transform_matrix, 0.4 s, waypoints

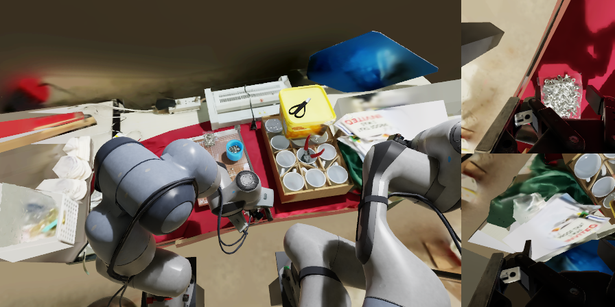R 244 -508 419, 40 -32 -86, 62 79 -1, 88. L 242 -66 16, 6 -7 -100, 81 58 1, 65. Camera -123 16 1096, 51 -2 -86, -6 -100 -1
right matrix: -0.680 0.616 0.397 0.244 0.527 0.787 -0.319 -0.508 -0.509 -0.008 -0.861 0.419; gripper: 0.088
left matrix: -0.578 0.813 0.063 0.242 0.811 0.582 -0.069 -0.066 -0.093 0.011 -0.996 0.016; gripper: 0.065

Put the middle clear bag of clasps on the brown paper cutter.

right matrix: -0.676 0.617 0.403 0.244 0.527 0.787 -0.321 -0.508 -0.515 -0.005 -0.857 0.419
left matrix: -0.576 0.816 0.054 0.244 0.813 0.578 -0.071 -0.072 -0.089 0.003 -0.996 0.009
